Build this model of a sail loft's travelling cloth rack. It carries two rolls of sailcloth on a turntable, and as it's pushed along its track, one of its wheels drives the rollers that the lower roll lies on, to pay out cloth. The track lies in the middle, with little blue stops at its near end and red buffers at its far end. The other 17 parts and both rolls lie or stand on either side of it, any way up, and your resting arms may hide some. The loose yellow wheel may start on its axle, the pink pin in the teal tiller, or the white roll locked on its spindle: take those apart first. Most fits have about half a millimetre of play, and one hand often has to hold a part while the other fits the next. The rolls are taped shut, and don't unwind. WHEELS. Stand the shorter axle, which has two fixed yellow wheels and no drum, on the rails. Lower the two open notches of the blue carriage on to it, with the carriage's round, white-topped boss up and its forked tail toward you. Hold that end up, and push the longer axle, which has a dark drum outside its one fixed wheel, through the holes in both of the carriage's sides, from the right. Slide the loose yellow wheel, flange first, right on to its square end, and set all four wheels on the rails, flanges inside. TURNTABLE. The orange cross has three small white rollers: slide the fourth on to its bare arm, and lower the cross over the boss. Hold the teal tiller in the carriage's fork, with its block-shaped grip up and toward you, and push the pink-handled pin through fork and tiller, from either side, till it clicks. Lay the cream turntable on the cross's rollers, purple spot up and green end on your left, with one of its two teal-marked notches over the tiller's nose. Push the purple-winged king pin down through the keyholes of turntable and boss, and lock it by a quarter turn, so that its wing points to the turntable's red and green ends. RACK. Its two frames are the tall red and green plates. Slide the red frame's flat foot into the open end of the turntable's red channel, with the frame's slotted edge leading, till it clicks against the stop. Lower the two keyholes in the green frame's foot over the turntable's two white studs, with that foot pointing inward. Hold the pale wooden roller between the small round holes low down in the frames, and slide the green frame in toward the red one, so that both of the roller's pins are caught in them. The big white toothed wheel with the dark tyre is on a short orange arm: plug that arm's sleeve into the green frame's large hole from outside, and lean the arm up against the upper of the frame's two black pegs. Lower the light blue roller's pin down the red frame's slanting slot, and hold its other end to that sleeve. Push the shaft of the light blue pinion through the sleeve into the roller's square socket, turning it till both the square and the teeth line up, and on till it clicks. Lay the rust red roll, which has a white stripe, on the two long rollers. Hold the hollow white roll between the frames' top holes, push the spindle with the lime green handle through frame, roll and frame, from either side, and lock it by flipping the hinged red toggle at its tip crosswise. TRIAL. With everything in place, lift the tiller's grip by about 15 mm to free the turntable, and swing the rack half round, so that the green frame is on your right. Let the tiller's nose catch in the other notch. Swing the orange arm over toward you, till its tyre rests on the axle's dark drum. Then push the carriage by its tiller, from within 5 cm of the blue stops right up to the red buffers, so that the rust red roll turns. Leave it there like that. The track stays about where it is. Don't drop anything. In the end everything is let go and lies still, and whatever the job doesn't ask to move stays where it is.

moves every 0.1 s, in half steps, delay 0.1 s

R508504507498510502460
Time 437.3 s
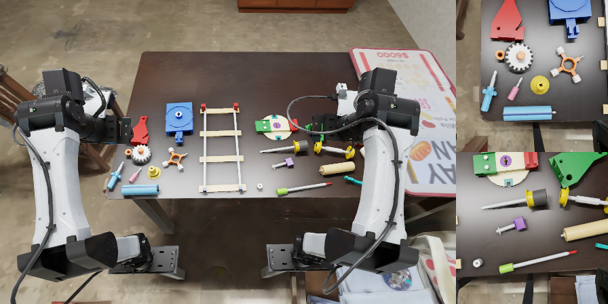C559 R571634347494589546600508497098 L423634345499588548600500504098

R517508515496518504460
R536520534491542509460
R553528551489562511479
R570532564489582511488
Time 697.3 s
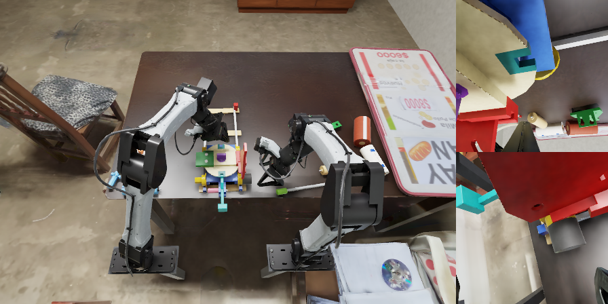C559 R526680337429567477510542590097 L501679369553584490520499598000

R471510608579480577500 L500502496
R480500595576488565500 L500502496
R486490587572494554500 L500502496
R489476573565498538500 L500502496
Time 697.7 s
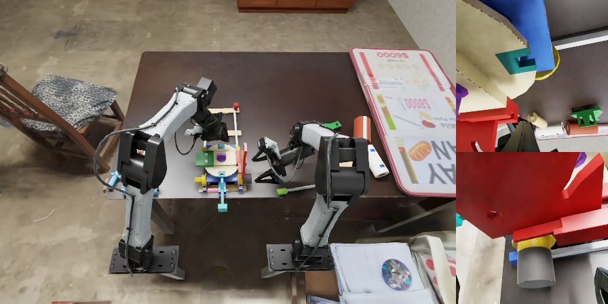C559 R524687344414547480495530595097 L501679369553584490520499598000

R490470563556498524500 L500502496
R493468555547500517500 L500502496
R495472550543500513500 L500502496
R497474550539502512500 L500502496
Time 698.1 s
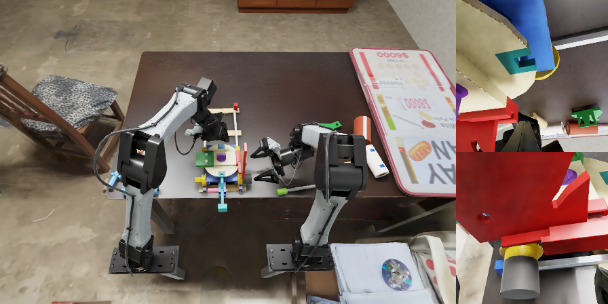C559 R523686345411542483492522597097 L501679369553584490520499598000

R497474548539502512500 L500502496
R499478544535502508500
R498480538528502506500
R500482530522500503500
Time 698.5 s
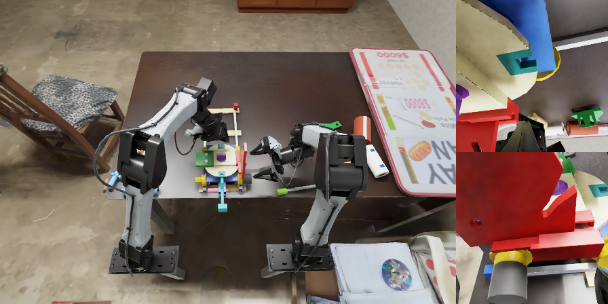C559 R523685349409540488492513599097 L501679369553584489520499598000

R501486522516500501500
R501490510508500499500
R500496502
R500496498
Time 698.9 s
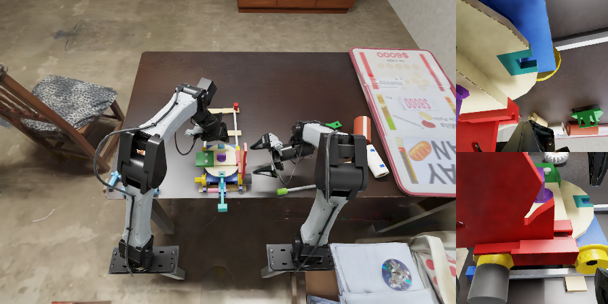C559 R523684352409540490492506600097 L501679369553584489520499598000

R500496498
R500496498
R500496498
hold
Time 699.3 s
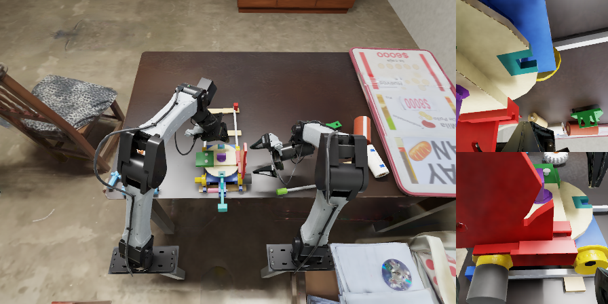C559 R523683352409540491492505600097 L501679369553584489520499598000

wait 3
R492504497
R484506495
R478510495
R474514494500502498500
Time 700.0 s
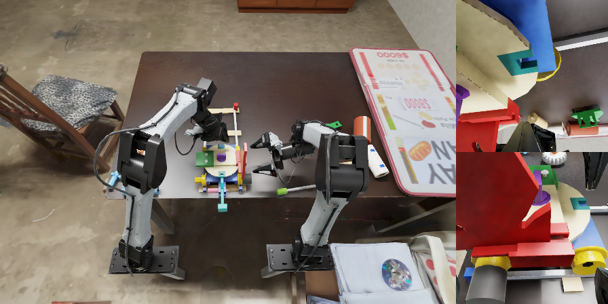C559 R522682353409540492493504600097 L501679368553584489520500598000

R477518489
R481520491
R482520495
R482520493
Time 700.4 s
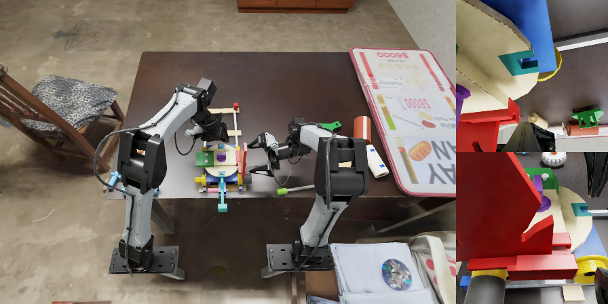C559 R519683352409541493494504600097 L501679368553584489520500598000

R477520489496502498500
R477518491
R483518491
R490516495
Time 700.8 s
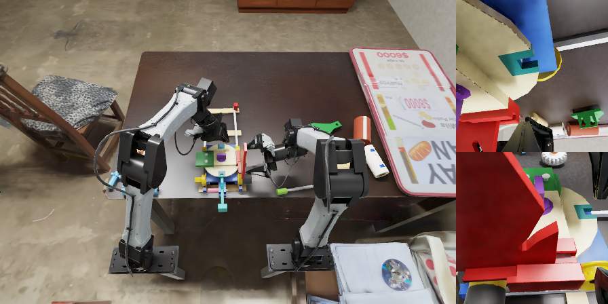C559 R516683352409541493494505600097 L501679368553584489520500598000

R494518494
R495516492
R495516490
R495516488
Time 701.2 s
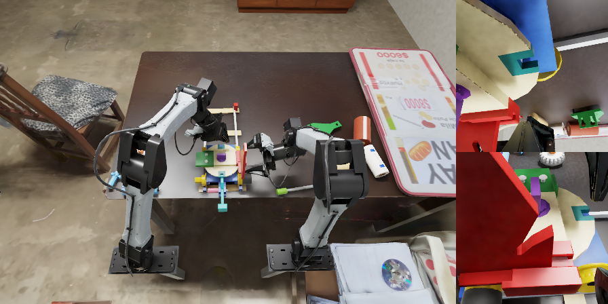C559 R516684352409541493495505600097 L501680368553584489520500598000

R495514490
R498508496
R500504500
hold
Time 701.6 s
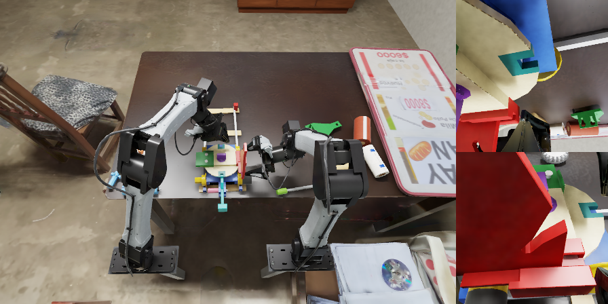C559 R516685351409541493494505600097 L501680368553584489520500598000

hold
hold
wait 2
R502502500498500498460
R502502500498500498460
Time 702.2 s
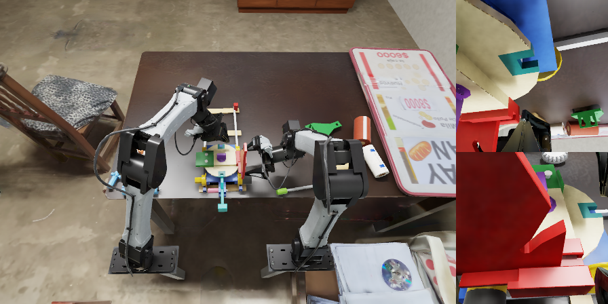C559 R516685351409541493494505600081 L501679368553584489520500598000

R500502498498500500473
R497500492494498500493
R497500488492498501500
R497500486490498501500
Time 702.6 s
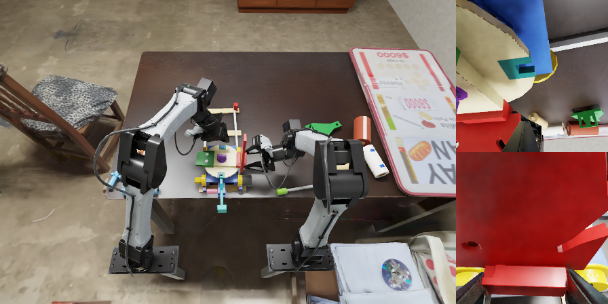C559 R516686353409542495495501600056 L501679368553584489520500598000

R497500486490498501500
R499500486490498501500
R499500488490498501500
R497500488492500503500
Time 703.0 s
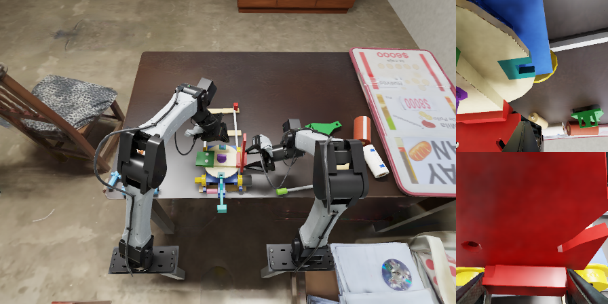C559 R516685353410543494495502600055 L501679368553584489520500598000

R497502488492500503500
R497502488492500503500
R497502488494498502500
R497502488494498502500
R497502488492500503500
R497502488492500503500
R497502488492500503500
R497502488492500503500
R497502488494500502500
R497502488494500502500
R497502488494500502500
R500502494496500502540
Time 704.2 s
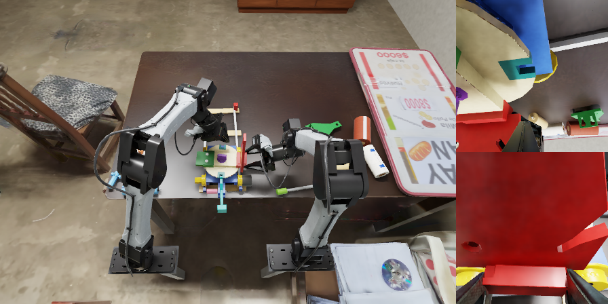C559 R516685353410543494495502600055 L501679368553584489520500598000

R500500500500500500540
R501500508506500500525
R503498522514502501500
R514494527516502501500
